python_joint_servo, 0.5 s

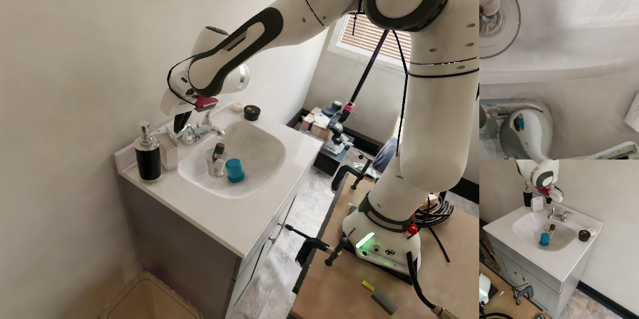R joints -4 25 11 -116 14 156 -138, 665 89 121, 25 21 -94, 2 97 22, 0. Camera 177 622 642, 31 -68 -66, -85 -51 13
arm.servo_j([-0.075, 0.428, 0.184, -2.019, 0.242, 2.718, -2.409])
arm.gripper.move(0.000)

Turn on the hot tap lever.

arm.servo_j([-0.128, 0.299, 0.217, -2.216, 0.301, 2.787, -2.481])
